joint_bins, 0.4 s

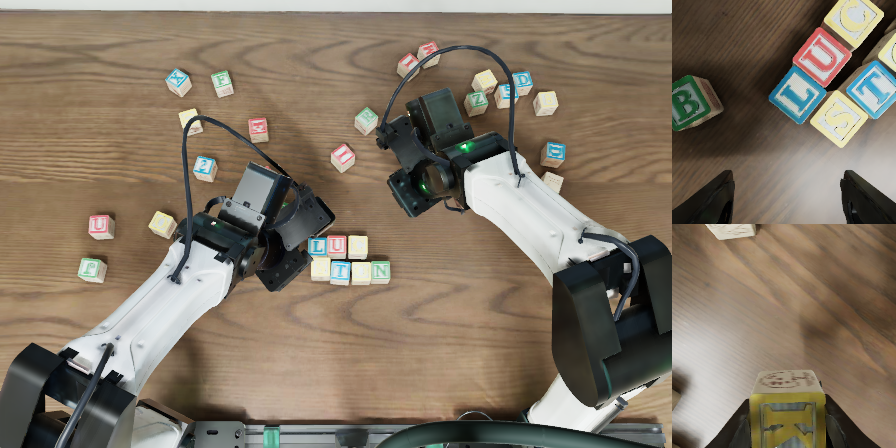R joints 21 106 71 -36 -5 -14, 377 -89 84, 28 19 -94, 58 -81 1, 30. L joints -25 84 48 -33 10 25, 272 91 86, 24 -29 -93, -78 -62 -1, 51. Camera 24 36 911, 33 -2 -94, 0 -100 2

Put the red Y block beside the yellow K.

135 114 112 123 113 77 60 160 112 116 126 122 104 137
